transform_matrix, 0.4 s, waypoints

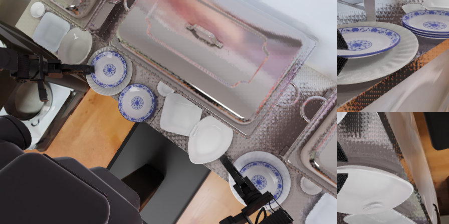R 227 -224 53, 21 70 -69, 19 66 73, 15. L 208 402 40, 54 -65 -54, -36 40 -84, 11. Camera 299 -114 862, -6 18 -98, 57 -80 -18
right matrix: -0.959 0.194 0.208 0.227 0.284 0.657 0.698 -0.224 -0.002 0.728 -0.685 0.053; gripper: 0.015
left matrix: -0.764 -0.361 0.535 0.208 -0.645 0.402 -0.650 0.402 0.019 -0.842 -0.540 0.040; gripper: 0.011

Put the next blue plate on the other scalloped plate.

right matrix: -0.956 0.202 0.213 0.230 0.294 0.649 0.702 -0.208 0.003 0.734 -0.679 0.040; gripper: 0.016
left matrix: -0.763 -0.364 0.534 0.188 -0.646 0.403 -0.649 0.424 0.021 -0.840 -0.543 0.061; gripper: 0.014
